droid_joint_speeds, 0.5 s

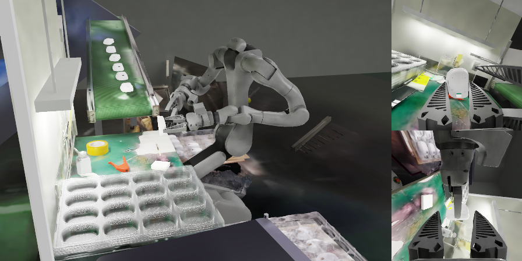R joints -88 -52 -28 -154 -54 -7 44, 412 81 502, 59 72 -36, 14 35 93, 104. L joints 135 15 11 -150 -24 9 14, 444 128 481, 98 -16 -10, -11 -92 37, 64. Camera 883 1744 1064, -33 -88 -34, -94 35 0

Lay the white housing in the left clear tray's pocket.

[0.00, 0.00, 0.00, 0.00, 0.00, 0.00, 0.00, 0.12, 0.06, 0.05, -0.18, 0.01, 0.00, 0.03, -0.17, 0.49]
